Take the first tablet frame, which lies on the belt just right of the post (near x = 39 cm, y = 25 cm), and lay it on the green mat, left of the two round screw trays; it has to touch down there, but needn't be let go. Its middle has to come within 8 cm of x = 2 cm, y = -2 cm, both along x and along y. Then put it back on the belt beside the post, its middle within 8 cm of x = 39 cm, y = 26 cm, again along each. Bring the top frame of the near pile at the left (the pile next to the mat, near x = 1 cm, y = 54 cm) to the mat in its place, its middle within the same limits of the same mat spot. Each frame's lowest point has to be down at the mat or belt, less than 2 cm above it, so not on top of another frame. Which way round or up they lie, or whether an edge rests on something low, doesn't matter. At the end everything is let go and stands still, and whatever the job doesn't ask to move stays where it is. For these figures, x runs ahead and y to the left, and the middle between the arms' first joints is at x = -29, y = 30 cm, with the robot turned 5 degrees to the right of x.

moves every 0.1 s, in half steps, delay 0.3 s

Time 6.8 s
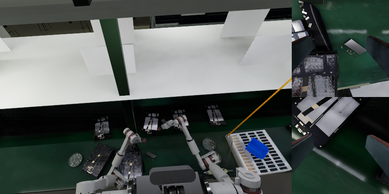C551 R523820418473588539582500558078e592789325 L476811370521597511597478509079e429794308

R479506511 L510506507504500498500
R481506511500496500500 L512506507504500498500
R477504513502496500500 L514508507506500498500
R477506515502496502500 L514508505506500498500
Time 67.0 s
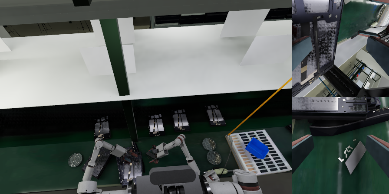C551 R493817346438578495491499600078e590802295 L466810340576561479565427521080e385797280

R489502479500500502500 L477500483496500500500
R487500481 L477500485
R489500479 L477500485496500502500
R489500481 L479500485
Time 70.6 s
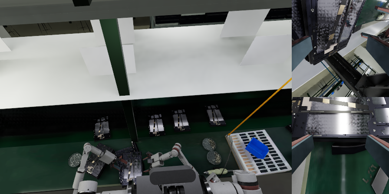C551 R482816329434575495492499600078e593804288 L448810326576559472565430529080e375793269

R500504500 L498504500
R500504500 L498504500
R500506500 L500504502
R502506500 L500504502
R502506500 L500504502
R500504502 L500504500
R500504500 L500504500
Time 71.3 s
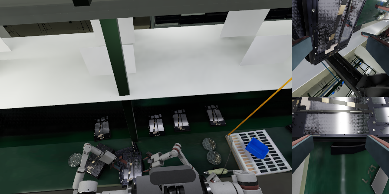C551 R482816329434575496493499600078e594804288 L448810326576559472565430528080e375793269

R500506500 L498506500
R502506500 L498506502
R502506500 L500504502
R500504500 L500504500
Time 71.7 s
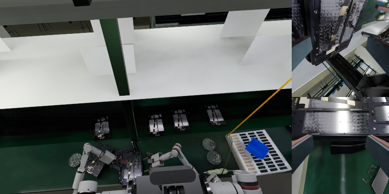C551 R483817329434575496493499600078e594804288 L447811326575559472566430528080e375794269

R500504500 L500504500
R500506500 L500504500
R502506500 L498506502
R500504500 L498506502
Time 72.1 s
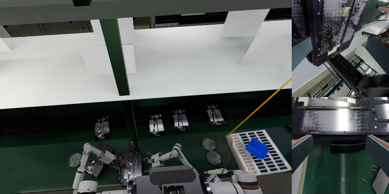C551 R483818329434575496493499600078e595804287 L447812326575560472566430528080e375794268

R500506500 L500504500
R500504500 L500502500
R502504500 L500504500
R502504502 L500504500
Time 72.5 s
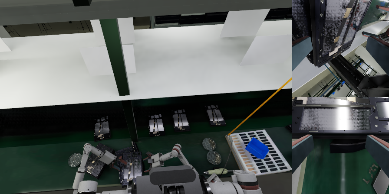C551 R483819330434575496493499600078e595805287 L447813327575560472566430528080e375794268

R500506500 L500504502
R500506500 L500504502
R500506500 L500504500
R500504500 L500504500e510506499
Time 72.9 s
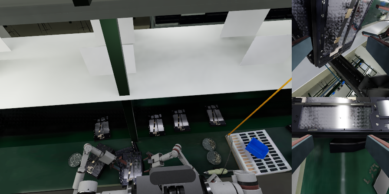C551 R483820330434575496493499600078e596805287 L446814327575560472566430528080e375794268

R502504500 L498506502e512506499
R502506500 L500504502
R500506500 L500504500
R500504500 L500504500
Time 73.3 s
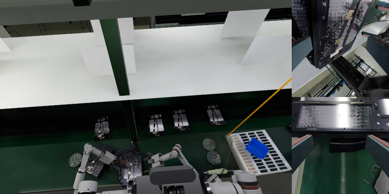C551 R483821330434575496493499600078e596805286 L447815327575559472566430528080e376794268

R500504500 L500504502
R500506500 L500504502
R502506500 L498504500
R502504500 L498506500
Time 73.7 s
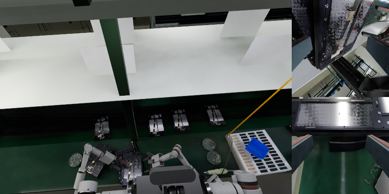C551 R483822330434575496493499600078e596805286 L446815327575559472566430528080e377795268

R500504500 L500506500
R500506500 L500504500
R500506500 L500504502
R502504500 L500504502
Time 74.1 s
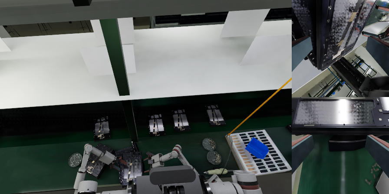C551 R483823330434575496493499600078e597805286 L446816327575560472566430528080e377795268

R502504500 L500504500
R500504500 L500504500
R500504500 L500504500
hold
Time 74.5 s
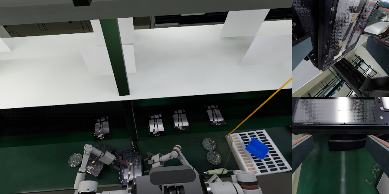C551 R483824330434575496493499600078e597805285 L446817327575560472566430528080e377795267

R500504500
R500506500
R500506500
R500504500
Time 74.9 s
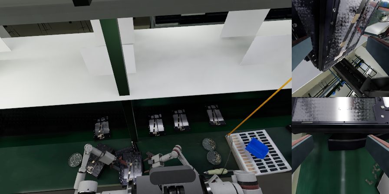C551 R483825330434575496493499600078e598805285 L446818327575560472566430528080e377795267

R500504500
R500504500
R498504500 L502500500
R496502500 L504502500
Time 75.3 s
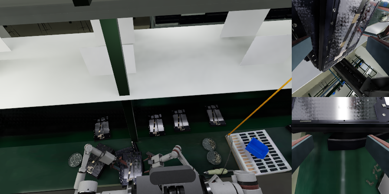C551 R483826330434575496493499600078e598805285 L446818327575560472566430528080e377795267

R496500500 L504500500
R496500500 L504500500
Le512506501
R496500500 L504500500e512506501
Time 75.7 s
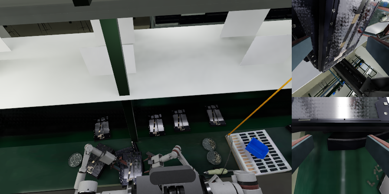C551 R483826330434575496493499600078e598805285 L446818327575560472566430528080e378795267

R494500500 L506498502
R496500500 L506500500
R496500498 L506500500
hold
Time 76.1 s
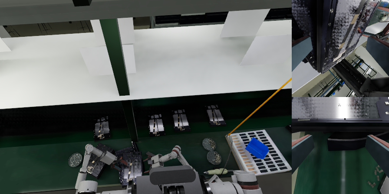C551 R483827330434575495492499600078e598805285 L447818327576559472566430528080e379796267

R496500500
R496500500 L504500500
R496500500 L506500500
hold
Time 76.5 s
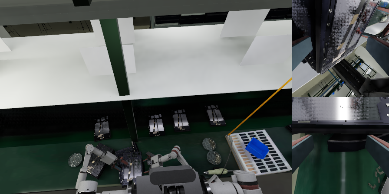C551 R482827330434575495492499600078e597805285 L448818327575559472566430529080e380796268

R496498500 L504500500
R496500500 L504500500
R500500500 L500500500
R500500500 L500500500
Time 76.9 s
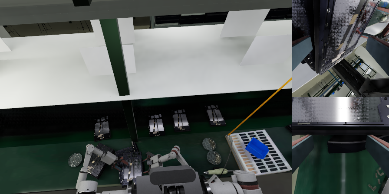C551 R481827329434575495492499600078e596805285 L448818327575559472566430529080e380796268

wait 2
L500498500
L500496500
hold
R498500500 L502498500
R496500500 L504500500
R494500500 L504500500
R494500500 L506500500
hold
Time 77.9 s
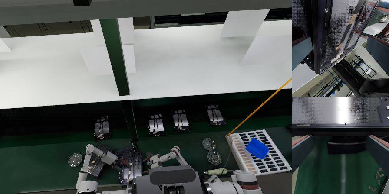C551 R481827329434575495492499600078e596805285 L449818327575559472566430529080e380796268

R498500500
R496500500 L504498500
R494500500 L506498500
R494500500 L504500500
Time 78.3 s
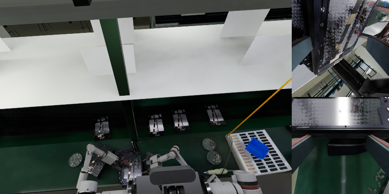C551 R480827329434575495492499600078e595805285 L450818327575559472566430529080e381796268

R500500500 L500500500
R500500500
hold
hold
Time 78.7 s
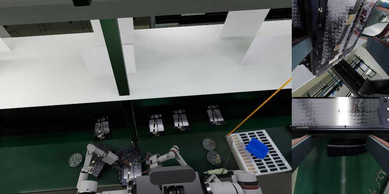C551 R479827330434575496492499600079e595805285 L450818327575560472566431529080e381796268

R498498500 L502498500
R494498500 L504498500
R494496500 L506496500
R494494500 L506494500
R494494500 L506494500
R492492500 L506494500
R494492500 L506492500
R496490500 L504490500
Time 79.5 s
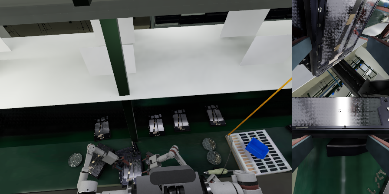C551 R479827330435576496492499600079e594805286 L450818327574560472567432529081e381797268

R496486500e503498514 L502486500
R496482500e503498516 L504484500
R498484500 L504486500
R496486500 L502488500
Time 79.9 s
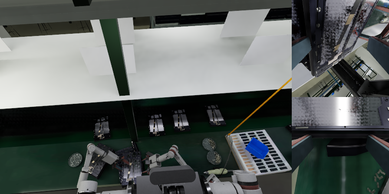C551 R479826330435576495492500600079e593804287 L450817327574561472567432530082e381796269

R496492500 L502492500
R496494500
R496496500
R496498500
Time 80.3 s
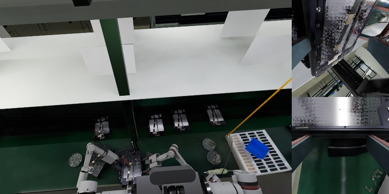C551 R479824330435576495492500600079e594804289 L451814327574561472567432530083e381796270

R496498500
R496496500
R496496500
R496496500
R508496500500502502500 L514498505
R518498503500506504500 L525498510
R524500505500506504500 L529498510
R524498503500506502500 L529498510
R524498505500506502500 L529498512502500498500
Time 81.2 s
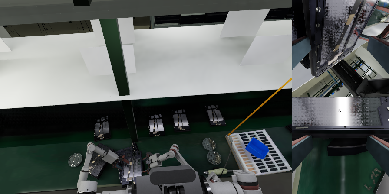C551 R480823330435576496493499600079e595804288 L452814328574561472567432529083e381796271

R522498505500506504500 L529498512
R522498503500506504500 L529498510
R518498503500506504500 L524498507
R516500503500506504500 L524498507502500500500
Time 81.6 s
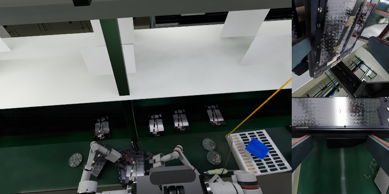C551 R486823331434575499497499600079e600805285 L457814330574561472567432529083e384798273

R520498503498506502500 L527498510
R524498505498506502500 L529498510
R524498505500506504500 L529498510
R524500503500506504500 L529496510502500498500
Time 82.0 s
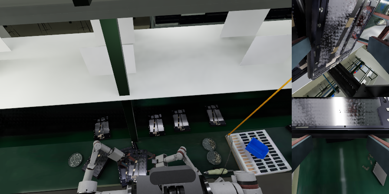C551 R491823332432573502501499600079e605806281 L462815333574562473567432528083e387798276

R524498505500506504500 L531496510
R522498505500506504500 L529498510e527508512
R520500503498506502500 L527498510e525506512
R520500503498506502500 L529498510
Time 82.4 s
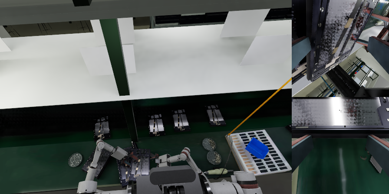C551 R496824333431572504505498600079e609806278 L468814335574562474567431526083e391799279

R522498503500508504500 L529498510500500500500
R524498503500508504500 L529498510
R522498503500506504500 L529498510500498498500
R522498503500506504500 L531498510
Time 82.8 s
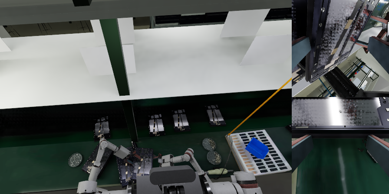C551 R501824334430571507508498600079e614806275 L473815337574562474567431526083e395800281

R524500503500506504500 L531498510
R524500503500506504500 L529498510500500500500
R520500503498506502500 L528498508
R520500503 L530498506502500500500
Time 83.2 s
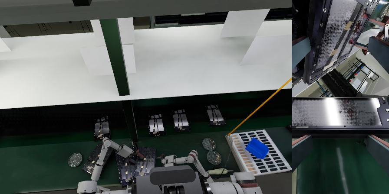C551 R507824335429570510513498599079e619806270 L478815340574562475567430525083e399801283

R522500503 L530500506
R524500505500504500500 L530500506
R524500505e509498485 L532500506500498498500
R524500503498504500500 L532500506
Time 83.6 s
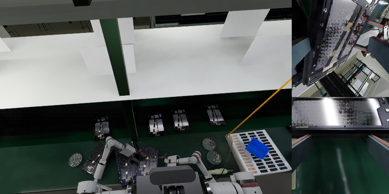C551 R512825336429569512516499599079e623805267 L484815341574563476567430524083e402801286

R524500503 L532500506502500498500
R524500503500504500500 L532500506
R520502503 L528500504
R520502503498500496500 L528500504500498500500
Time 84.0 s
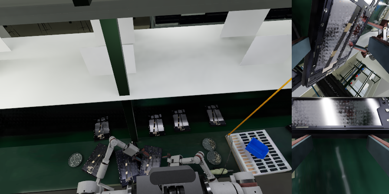C551 R518825337430570513518499598079e626805265 L489816343574563477567429523083e405801287

R522502505 L528502502502498500500
R524500507500500496500 L530502502
R526502506498500494500 L532502502502500498500
R524502505498500494500 L532502502e528504498
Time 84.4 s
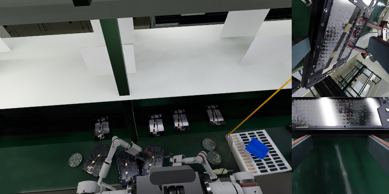C551 R523826337431571514519499598079e629804265 L495817345574563478567429522083e409802288

R524502507500500496500 L530502502502500498500
R524502505500498496500 L532502502
R522502505498500496500 L528502502502500500500
R522502505498500496500e500500504 L530502502
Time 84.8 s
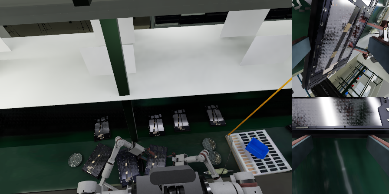C551 R529827339435575513519499598079e632803267 L500818345574564480567428520083e413802288

R524502505498500496500e502500502 L530502500502500498500
R524502505500500494500 L530502500
R524504503500500494500 L532504500502500498500
R524504505498498496500 L532504502
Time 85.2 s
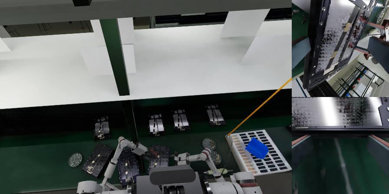C551 R535828340438577512518500598079e634803268 L506819346574564481567428519083e416803288

R524504505498498496500 L532502502502498500500
R524504505500500494500 L532502502
R522502503 L528502500502500498500
R522502503498500496500 L528502500
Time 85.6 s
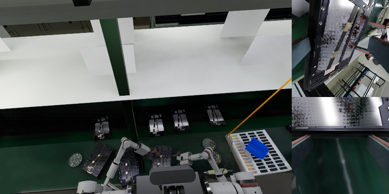C551 R540829340441580511517500598079e637802270 L512820347575564482567427517083e420803288

R524504503498500494500 L530502500
R524504505500498494500 L532502500502500500500
R524504503498500494500 L532504500
R524502503498500494500 L532504500e500498508
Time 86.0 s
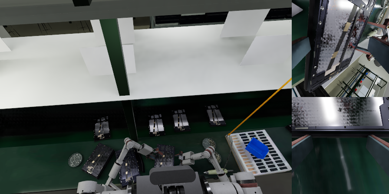C551 R546830341445583510517500598079e639801271 L517821347575564483566427516083e423803288

R524502503500500494500 L532502500502500498500e495498510
R524504505500500496500 L528502500
R514502503 L522502499
R514502501498500496500 L524502499
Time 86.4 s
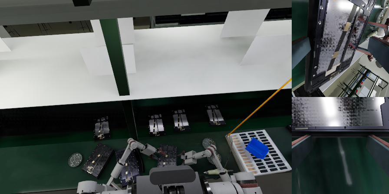C551 R552832342450586509517500599079e642801273 L523823348574565485567427514083e425803289

R520504501498500492500e498500506 L528502502e499496512
R524504503498500492500 L532502500e497496514
R522502501498500494500 L530504500
R524502501500500494500 L530502500
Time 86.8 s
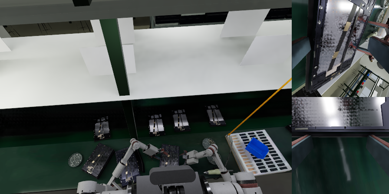C551 R557833342453588508517500599079e644800274 L528824348575565485567427513083e426802290

R524504501500500494500 L532500500
R516502501 L524500499e495496514
R516502503498500496500 L524500499e491496515
R520504501498502494500 L526504500
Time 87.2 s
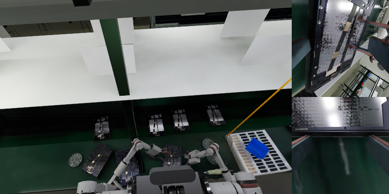C551 R563834342458591507517500598079e645799275 L533825348574565485567427513083e427802292

R522504501500500492500 L530502500
R524504501498500492500 L532502500
R522502501498500494500 L532502500e501494516
R522502501498500494500 L532502500e497492520
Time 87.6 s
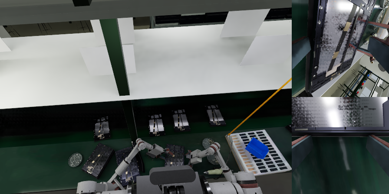C551 R568835343463593507518500598079e647798276 L538826349574565485567427513083e428801295

R516502501 L522502499
R516502503500500496500 L524500499
R520504501500500494500 L530500500
R522504501500500494500 L532500500e501492520
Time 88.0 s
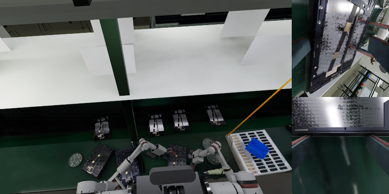C551 R574835343468595506518500598079e649797278 L544828349574565485567427513084e429800297

R522504501498500494500 L530500500e497492522
R520504501498500494500 L526504498
R518504501500500494500 L526502500
R514502501500500496500 L524500499
